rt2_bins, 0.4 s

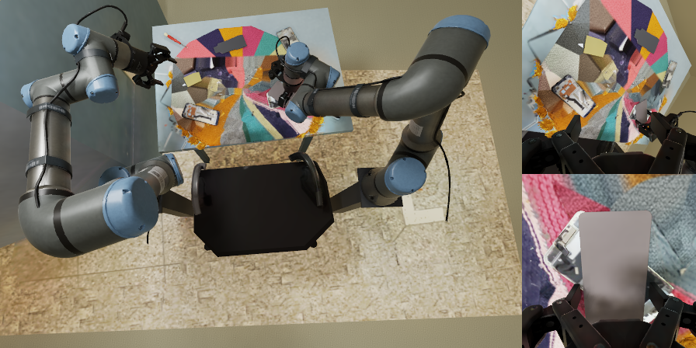R 398 -134 5, 0 0 -100, 78 -62 0, 88. L 386 309 245, 22 -49 -85, 57 -64 52, 87. Camera -178 -7 1118, 22 0 -98, -3 -100 -1

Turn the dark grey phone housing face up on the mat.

0 128 128 128 128 128 128 0 129 115 117 114 138 139 0
